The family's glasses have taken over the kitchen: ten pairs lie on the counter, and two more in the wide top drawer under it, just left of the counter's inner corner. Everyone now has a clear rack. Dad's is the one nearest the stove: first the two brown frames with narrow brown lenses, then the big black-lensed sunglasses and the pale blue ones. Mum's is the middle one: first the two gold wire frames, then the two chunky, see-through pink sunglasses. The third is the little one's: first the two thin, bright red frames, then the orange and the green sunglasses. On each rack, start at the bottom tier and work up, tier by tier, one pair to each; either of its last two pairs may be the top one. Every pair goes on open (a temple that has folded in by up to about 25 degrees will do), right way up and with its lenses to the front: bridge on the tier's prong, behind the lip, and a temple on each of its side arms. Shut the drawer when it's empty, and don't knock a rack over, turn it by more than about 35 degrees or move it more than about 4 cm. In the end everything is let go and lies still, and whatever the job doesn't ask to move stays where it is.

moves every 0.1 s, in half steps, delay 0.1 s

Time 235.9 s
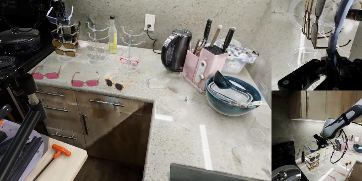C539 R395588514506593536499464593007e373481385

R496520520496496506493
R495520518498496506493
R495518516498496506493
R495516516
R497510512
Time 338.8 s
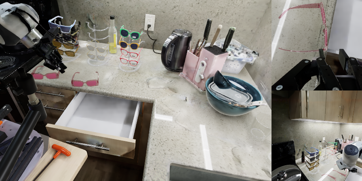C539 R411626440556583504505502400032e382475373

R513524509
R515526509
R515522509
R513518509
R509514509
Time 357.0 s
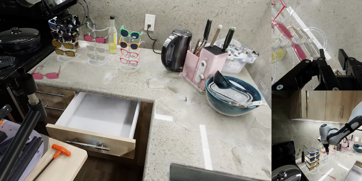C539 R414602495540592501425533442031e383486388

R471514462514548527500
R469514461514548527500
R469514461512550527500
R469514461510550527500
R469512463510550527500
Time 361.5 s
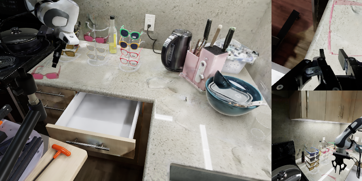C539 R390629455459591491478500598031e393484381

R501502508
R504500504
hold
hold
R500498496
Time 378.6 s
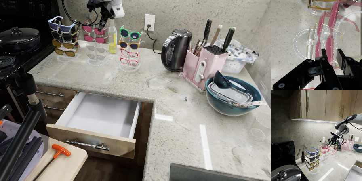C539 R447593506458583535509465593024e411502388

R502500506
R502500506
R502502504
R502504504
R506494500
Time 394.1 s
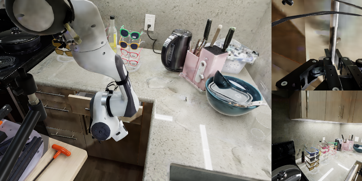C539 R484675417513555582509417555013e443526358

R510496571527502494490
R509498561522502496490
R508498555520504496490
R506498549518504497490
R506498545514504497490
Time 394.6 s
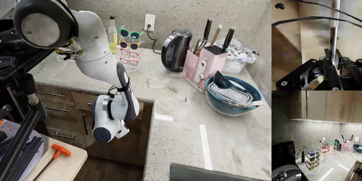C539 R486675425514546588507411545013e444531357

R505498541512504497490
R505498539510504499490
R505498537510502499490
R503498532508502499490
R504498530508502499490
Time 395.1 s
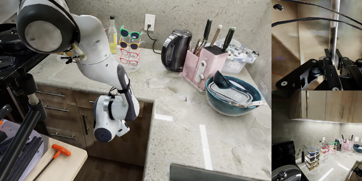C539 R486674429514542590507409541013e445534357

R502500524506502498490
R502500522
R503500518
R501500516
R501500516
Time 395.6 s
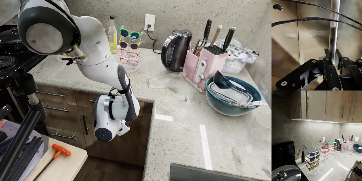C539 R487674431514541590506409540013e445535357

R501500516
R501500514
R501500510
R499500510
R499500510
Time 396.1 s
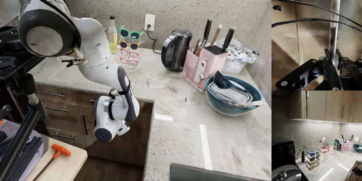C539 R487674431515539591506408539013e445536357

R499500510
R499500508
R499500508500502500517
R499500508500502500517
R499500510500502500517
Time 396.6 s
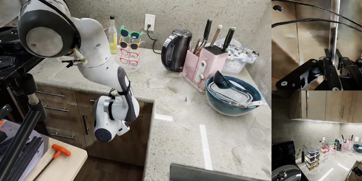C539 R487674432515539591506408538018e445536356

R498502502498500500507
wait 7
R498492480
R495484461
R489464435492500501500
R483446412488500503500
R477418394473498506500
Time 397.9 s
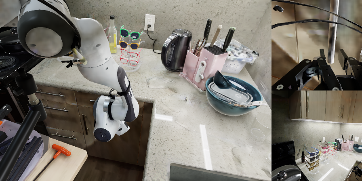C539 R487673430516539590506408539030e445533356

R471396385463498509500
R465376385453496510500
R461364388451496514500
R461392417463496513500
R458408428467498511500
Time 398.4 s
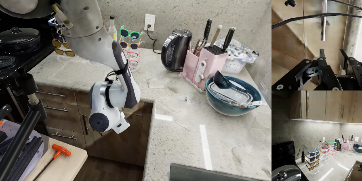C539 R487659413516558580508419558030e440512353

R457424432469498512500
R461452443477498510500
R469468457485500509500
R477482468493500507500
R480494474495500508500
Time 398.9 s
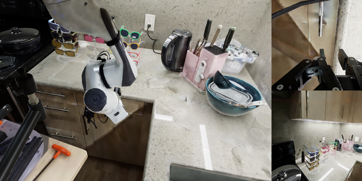C539 R484648407514569571510428568030e430497354

R484498477496500506500
R486496479496500506500
R489494485
R493492491
R496492498
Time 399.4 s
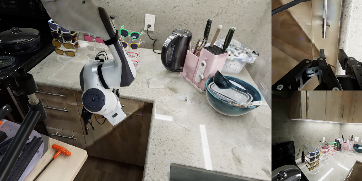C539 R482648404512571570512429570030e430495354

R498494500
hold
hold
R502504500
R502504500
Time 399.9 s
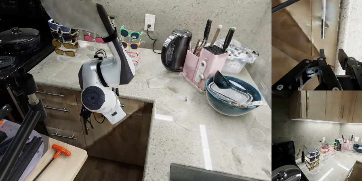C539 R481647404512571569512430570030e428494354

R502504500
R502504500
R502504500
R502504500
R502504500
R502504500
R502504500
R502504500
R502504500
R502504500
R502504500
R502504500
R504502500
R504502500
R504500500
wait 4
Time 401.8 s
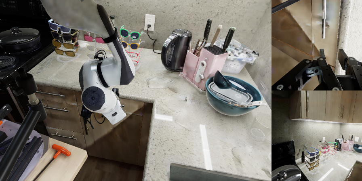C539 R482647404512571569512430570030e429495354

hold
hold
hold
hold
hold
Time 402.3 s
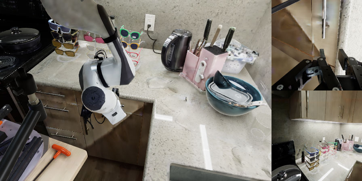C539 R482647404512571569512430570030e429495354

done
